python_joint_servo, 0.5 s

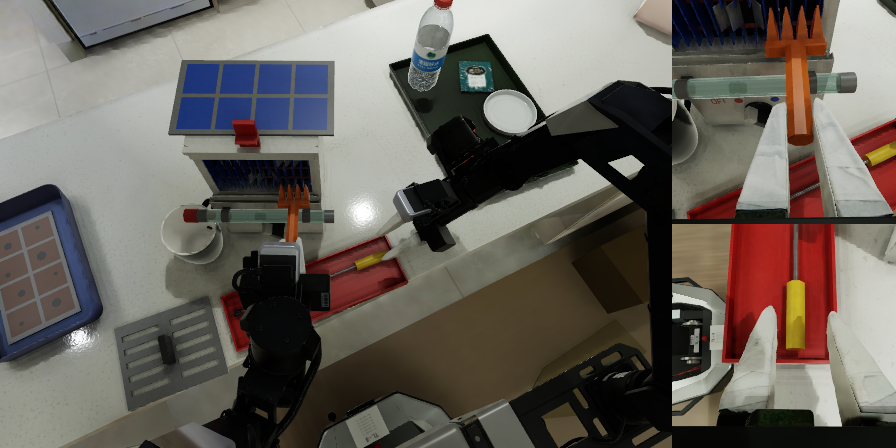R joints 11 131 -61 3 48 -70, 350 -124 62, 4 78 -62, 100 -4 0, 30. L joints -48 119 -39 -60 22 -6, 365 27 183, 85 -40 -35, -43 -90 1, 15. Camera 174 48 717, 34 -16 -93, -42 -91 0
right.servo_j([0.190, 2.278, -1.073, 0.051, 0.844, -1.222])
right.gripper.move(0.030)
left.servo_j([-0.845, 2.069, -0.688, -1.047, 0.382, -0.101])
left.gripper.move(0.015)

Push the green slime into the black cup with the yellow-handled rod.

right.servo_j([0.188, 2.281, -1.069, 0.050, 0.845, -1.222])
left.servo_j([-0.835, 2.087, -0.721, -1.025, 0.378, -0.100])
left.gripper.move(0.000)
